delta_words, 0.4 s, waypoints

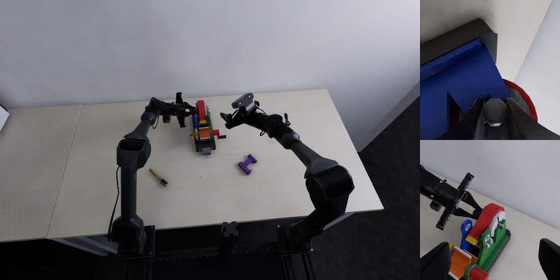R 76 730 610, -60 43 68, 74 -2 67, 78. L -98 899 747, 63 62 46, -11 -51 85, 19. Camera 1005, -1 84 54, 100 1 0

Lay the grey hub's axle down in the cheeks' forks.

R up 1 tipaway 0 close 1 L down 8 tipaway 0 close 19
